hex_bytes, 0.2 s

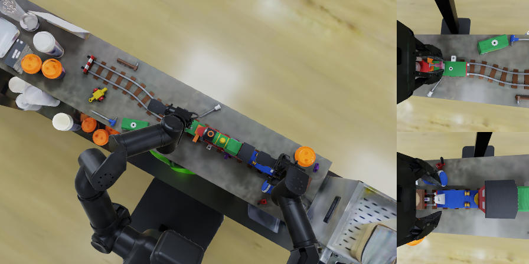R 333 1367 -60, -1 100 -1, 46 1 89, 81. L -70 1328 137, -1 100 0, 44 1 90, 27. Camera 1438, 0 100 8, 100 0 0

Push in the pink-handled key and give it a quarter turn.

8008008008008008002236A884A8057EF7F8816FFF
